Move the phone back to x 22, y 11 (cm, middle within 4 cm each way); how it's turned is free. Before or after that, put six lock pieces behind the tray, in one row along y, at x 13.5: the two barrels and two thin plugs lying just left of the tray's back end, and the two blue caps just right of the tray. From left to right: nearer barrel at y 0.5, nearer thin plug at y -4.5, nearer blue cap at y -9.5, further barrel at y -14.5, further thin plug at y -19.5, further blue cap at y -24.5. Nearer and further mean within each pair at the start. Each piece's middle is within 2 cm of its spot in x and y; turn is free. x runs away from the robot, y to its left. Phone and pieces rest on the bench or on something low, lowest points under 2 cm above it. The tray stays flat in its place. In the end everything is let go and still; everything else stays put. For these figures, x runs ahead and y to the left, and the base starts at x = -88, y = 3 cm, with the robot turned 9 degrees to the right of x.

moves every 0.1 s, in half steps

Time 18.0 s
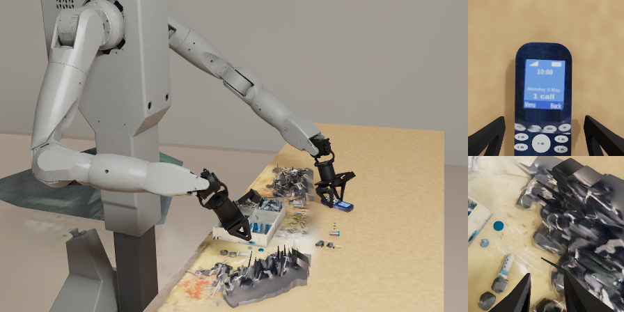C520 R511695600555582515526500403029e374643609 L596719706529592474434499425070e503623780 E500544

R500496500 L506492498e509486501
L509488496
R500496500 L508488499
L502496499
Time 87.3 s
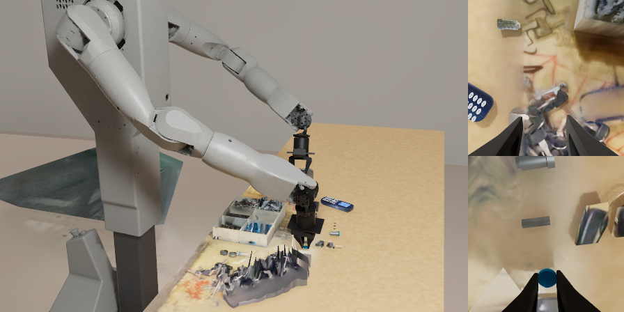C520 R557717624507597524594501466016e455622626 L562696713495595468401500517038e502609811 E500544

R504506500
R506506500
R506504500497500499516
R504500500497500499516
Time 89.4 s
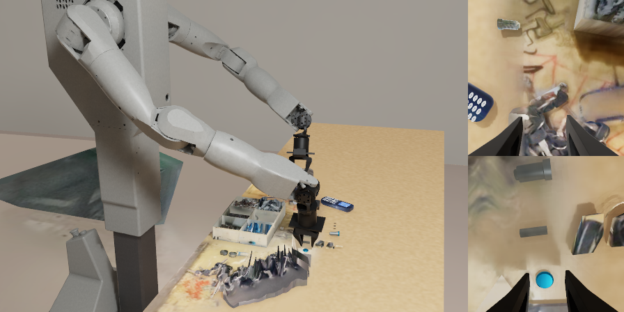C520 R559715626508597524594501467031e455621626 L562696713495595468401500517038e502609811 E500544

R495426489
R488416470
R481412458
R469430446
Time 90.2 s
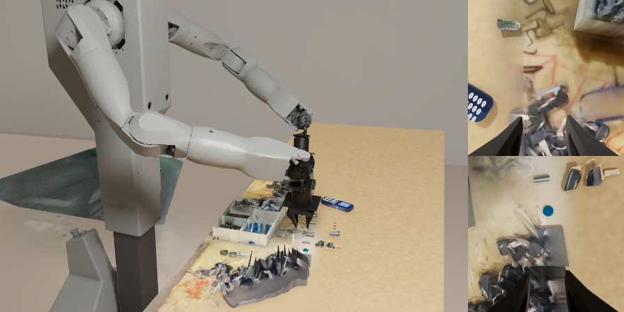C520 R552692611508597522594500466031e441619605 L562696713495595468401500517038e502609811 E500544

R497494503
R499496509
R499498507
R498498505
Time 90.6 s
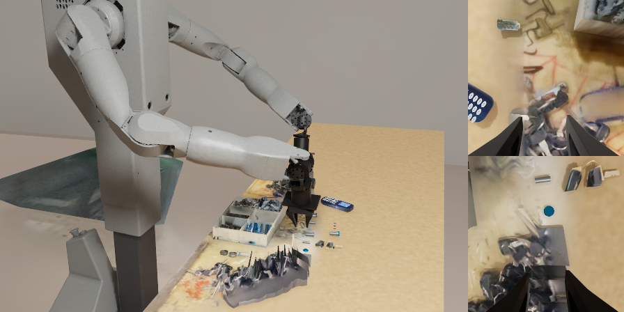C520 R552692612508597523594500466031e441619604 L562696713495595468401500517038e502609811 E500544

R499498503
hold
R501496502
R501496502
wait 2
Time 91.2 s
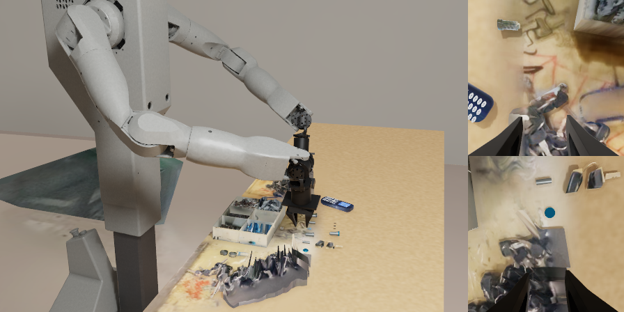C520 R552692612508597523594500466031e441620604 L562696713495595468401500517038e502609811 E500544

hold
hold
R500496500
hold
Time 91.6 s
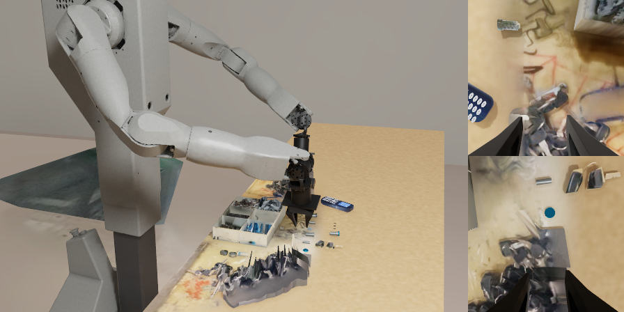C520 R552692612508597523594500466031e441620604 L562696713495595468401500517038e502609811 E500544

hold
hold
hold
hold
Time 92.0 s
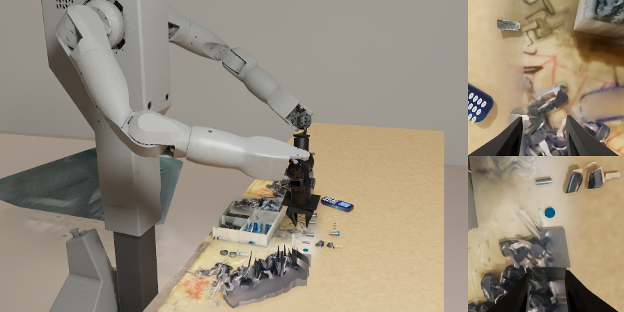C520 R552692612508597523594500466031e441620604 L562696713495595468401500517038e502609811 E500544

hold
hold
hold
hold
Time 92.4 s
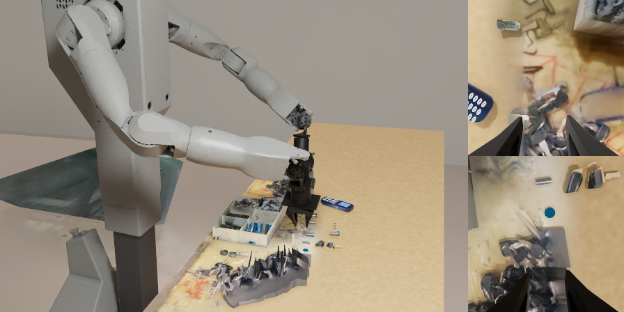C520 R552692612508597523594500466031e441620604 L562696713495595468401500517038e502609811 E500544

done
